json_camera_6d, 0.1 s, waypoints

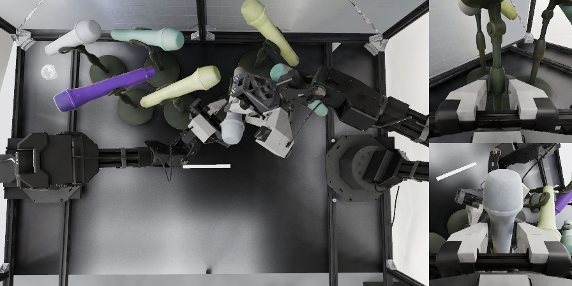R 45 -67 657, -64 16 75, -73 -42 -53, 34. L 56 -113 812, 70 -69 18, 71 71 -5, 24. Camera 927, 1 -8 -100
{"right": {"position": [0.045, -0.067, 0.657], "rotation": [-0.233, 0.891, -0.390, -0.731, -0.425, -0.534], "gripper": 0.034}, "left": {"position": [0.056, -0.113, 0.812], "rotation": [0.091, -0.158, -0.983, 0.706, 0.707, -0.049], "gripper": 0.024}}

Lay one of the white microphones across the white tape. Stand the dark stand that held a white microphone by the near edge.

{"right": {"position": [0.038, -0.015, 0.617], "rotation": [-0.227, 0.893, -0.389, -0.730, -0.420, -0.539], "gripper": 0.000}, "left": {"position": [0.051, -0.117, 0.823], "rotation": [0.110, -0.177, -0.978, 0.716, 0.696, -0.045], "gripper": 0.000}}
